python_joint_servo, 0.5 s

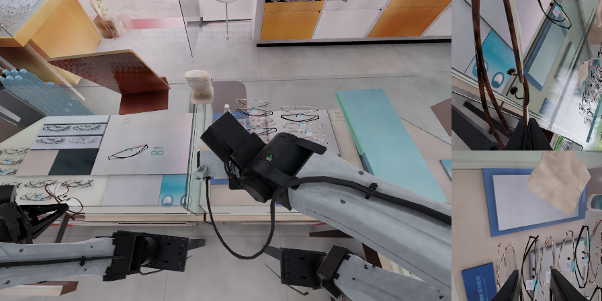R joints 53 81 58 -43 13 -47, 227 4 336, 42 17 -89, 89 8 44, 22. L joints 96 105 69 -91 35 58, 76 432 324, 63 -42 -65, 48 -45 75, 3. Camera 52 0 767, 43 8 -90, 9 -99 -4
right.servo_j([0.919, 1.415, 1.012, -0.752, 0.235, -0.820])
right.gripper.move(0.022)
left.servo_j([1.680, 1.827, 1.199, -1.589, 0.618, 1.017])
left.gripper.move(0.003)

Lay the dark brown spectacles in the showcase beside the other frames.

right.servo_j([1.090, 1.604, 1.148, -0.647, 0.336, -0.743])
left.servo_j([1.779, 1.981, 1.384, -1.557, 0.704, 0.868])
left.gripper.move(0.000)
